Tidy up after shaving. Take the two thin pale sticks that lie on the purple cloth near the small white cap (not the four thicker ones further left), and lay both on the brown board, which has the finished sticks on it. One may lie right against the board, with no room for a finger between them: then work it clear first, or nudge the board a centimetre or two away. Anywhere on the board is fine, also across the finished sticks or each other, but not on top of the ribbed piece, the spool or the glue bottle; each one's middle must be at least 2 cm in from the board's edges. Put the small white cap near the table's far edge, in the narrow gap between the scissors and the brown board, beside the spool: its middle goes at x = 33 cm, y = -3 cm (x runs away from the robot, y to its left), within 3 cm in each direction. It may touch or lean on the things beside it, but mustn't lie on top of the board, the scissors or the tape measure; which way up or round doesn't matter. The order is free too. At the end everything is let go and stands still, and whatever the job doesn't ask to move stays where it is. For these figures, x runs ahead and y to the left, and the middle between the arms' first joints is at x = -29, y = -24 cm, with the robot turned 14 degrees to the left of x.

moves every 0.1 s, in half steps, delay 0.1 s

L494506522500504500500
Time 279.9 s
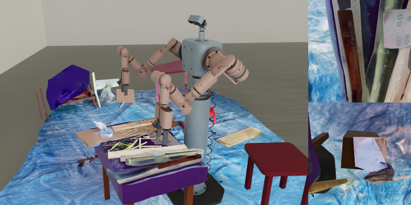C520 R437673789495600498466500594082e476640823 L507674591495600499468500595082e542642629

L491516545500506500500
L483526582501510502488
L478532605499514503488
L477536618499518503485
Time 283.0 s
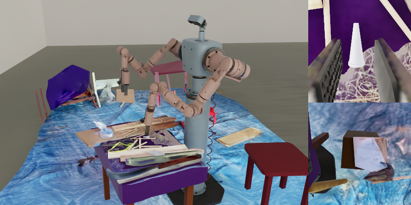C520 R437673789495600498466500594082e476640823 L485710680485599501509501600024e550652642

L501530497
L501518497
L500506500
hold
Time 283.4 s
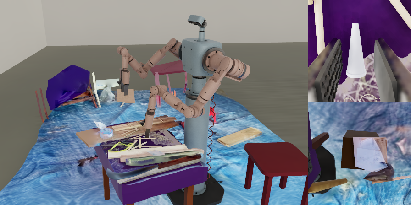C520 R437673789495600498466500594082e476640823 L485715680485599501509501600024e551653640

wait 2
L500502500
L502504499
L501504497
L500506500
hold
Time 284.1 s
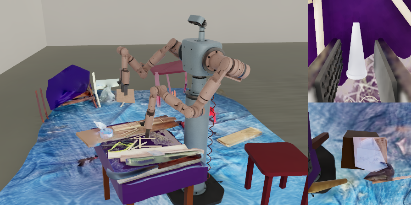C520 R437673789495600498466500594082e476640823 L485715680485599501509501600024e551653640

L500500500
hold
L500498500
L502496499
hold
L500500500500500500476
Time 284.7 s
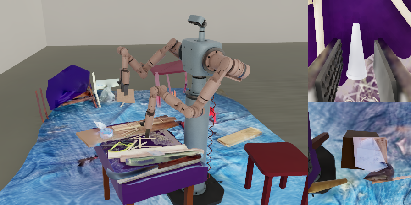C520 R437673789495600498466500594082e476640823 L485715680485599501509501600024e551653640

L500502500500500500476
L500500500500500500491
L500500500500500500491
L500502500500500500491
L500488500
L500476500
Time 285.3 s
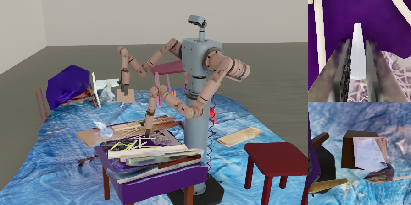C520 R437673789495600498466500594082e476640823 L485715679485599500509501600010e551653640

L498460501
L498450501
L498468501
L498490501
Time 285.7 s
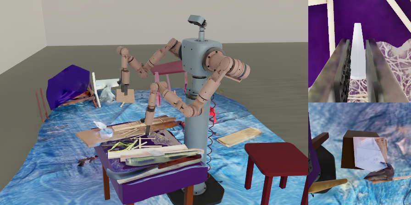C520 R437673789495600498466500594082e476640823 L485708679485599500509501600011e549652640

hold
hold
L483482494500494504491
L464464486502488508491
L427464474505480516491
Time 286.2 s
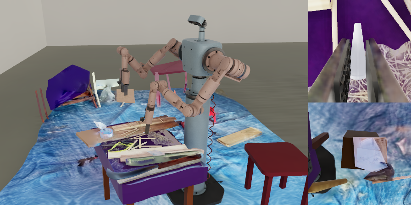C520 R437673789495600498466500594082e476640823 L484705678484599500506501600011e548650640

L396470461505472520491
L382484453506468522491e467468471
L379494453506468522491e466466469
L377498449504470523491
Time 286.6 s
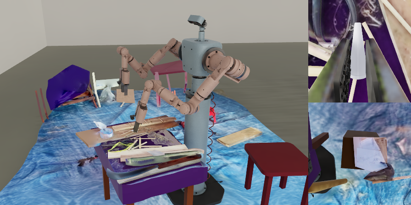C520 R437673789495600498466500594082e476640823 L463700672470595500486495599011e543645637

L377498452504470523491
L385510454504474519491
L392520459504480514491e459444494
L424526470501488509491e462448490
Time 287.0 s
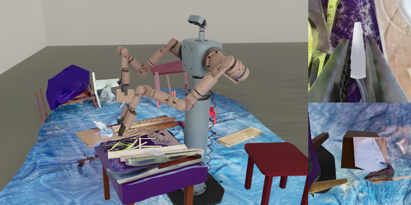C520 R437673789495600498466500594082e476640823 L438703662457590496467489594011e537638636

L449526477
L477524488
L495516499
L498506501
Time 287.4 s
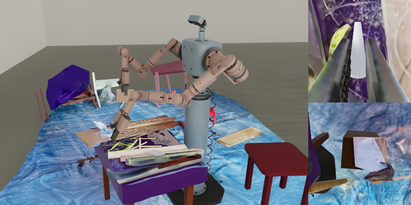C520 R437673789495600498466500594082e476640823 L430708658455589494464488592011e532631636

Le498496492
hold
hold
hold
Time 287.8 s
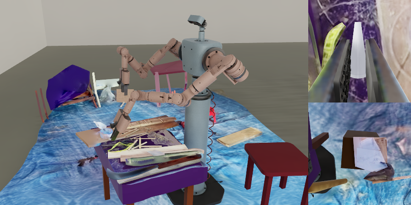C520 R437673789495600498466500594082e476640823 L429708659454589494464488593011e531630636

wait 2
L501506497
L502512496
L502514496
L502512499
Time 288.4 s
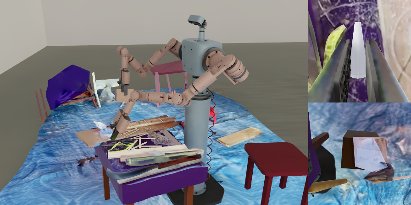C520 R437673789495600498466500594082e476640823 L429709658454589494464487593011e531631635

L500512500
L500512500
L500512500
L501510502
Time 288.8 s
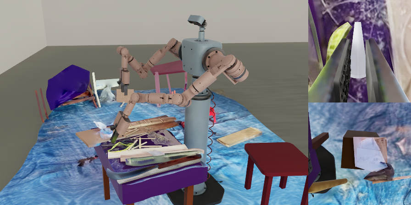C520 R437673789495600498466500594082e476640823 L429712657454589494464488592011e532631636

L501506502500500500514
L500502500500500500507
hold
hold
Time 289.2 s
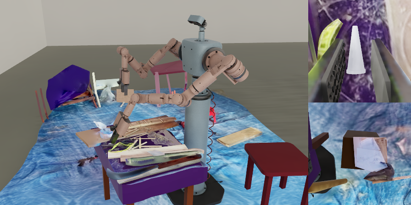C520 R437673789495600498466500594082e476640823 L429713658454588494464487593019e532631636

hold
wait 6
L503478501
L507454500
L518438508503498498500
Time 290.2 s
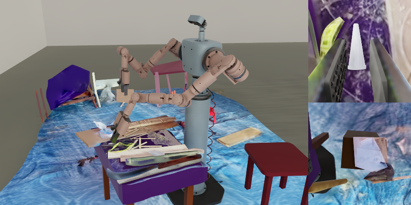C520 R437673789495600498466500594082e476640823 L430710658454589494464488593017e532631635

L528434509503496494500
L561462534507492480500
L591490556511486468500
L604504571514484464500
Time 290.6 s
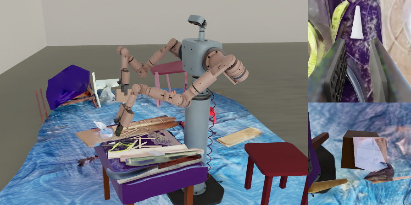C520 R437673789495600498466500594082e476640823 L440701661464593495458489590017e532631634

L607508572514484464500
L604514571514484464500e489482513
L601516566512486465500e486478504
L571520542507494480500
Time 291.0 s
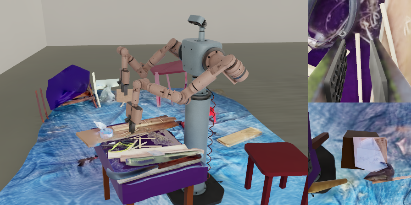C520 R437673789495600498466500594082e476640823 L462703677490599502444493583017e531629640

L543526526502498492500
L521526513
L507520505
L500508500
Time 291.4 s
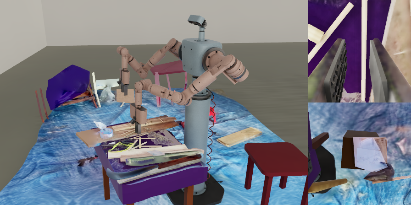C520 R437673789495600498466500594082e476640823 L470708681497600504442495581017e531630641

hold
hold
hold
L502514499
L502526499
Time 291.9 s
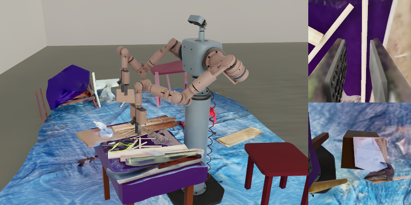C520 R437673789495600498466500594082e476640823 L470709681497600504441495581017e531630641

L502526499
L502520499
L500512500
L500508500
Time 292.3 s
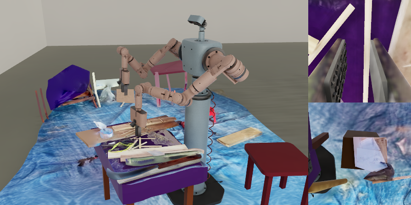C520 R437673789495600498466500594082e476640823 L470713681497600504441495581017e532632641

L498504504
L495500507
L493498509
L492498507
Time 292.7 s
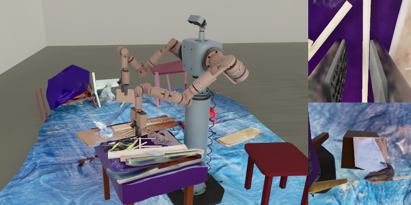C520 R437673789495600498466500594082e476640823 L470714682497600503442496581017e532631641

L494500506
hold
hold
hold
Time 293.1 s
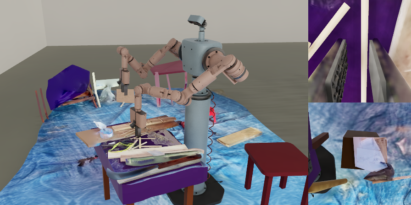C520 R437673789495600498466500594082e476640823 L470715682498600503442497581017e530628641

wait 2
L498502501501502502500
L500504500
L500504500
L498504501
hold
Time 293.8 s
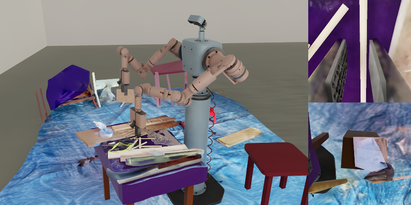C520 R437673789495600498466500594082e476640823 L470715682497600503443496582016e530629641

L499502503
L501504502
hold
L500504500
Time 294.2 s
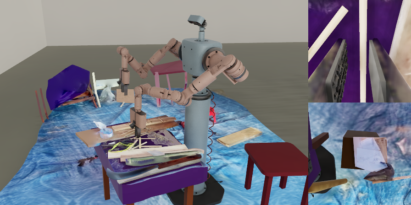C520 R437673789495600498466500594082e476640823 L470715682497600503443496582016e530629641

L498504501
L501504502
L500500500
hold
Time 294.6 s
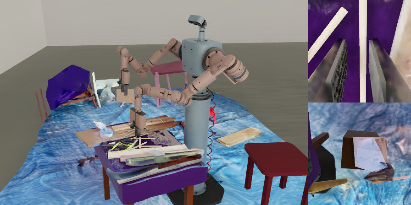C520 R437673789495600498466500594082e476640823 L469716682497600503443496582016e530629641

L502500499
hold
L501500502500500500484
L500500500500500500484
hold
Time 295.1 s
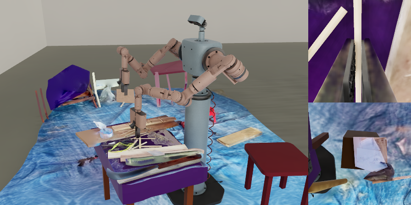C520 R437673789495600498466500594082e476640823 L469716682496600503442495582004e531629641

hold
hold
L500488500
L500476500
L500462500
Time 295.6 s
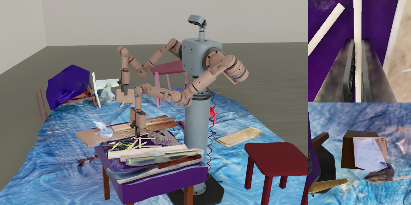C520 R437673789495600498466500594082e476640823 L470714683496600504443495582004e531629641

L500450500e499498503
L497468499e501500506
L498490501
hold
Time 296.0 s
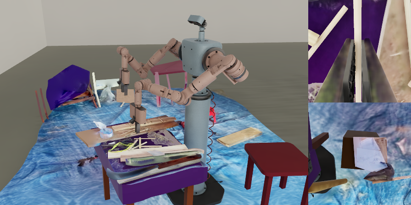C520 R437673789495600498466500594082e476640823 L469707682496600503442495582004e530629640

hold
L510490517504502502497
L520478534507506505497
L539484567514510508497
L555496590518510510497
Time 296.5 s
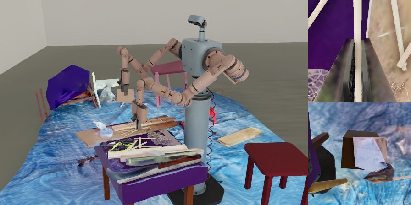C520 R437673789495600498466500594082e476640823 L472704688493599508445490583004e533632640

L564504601518512510497
L565504603518514510497e557566534
L549518580514510508497e554556536
L536532558509504504497
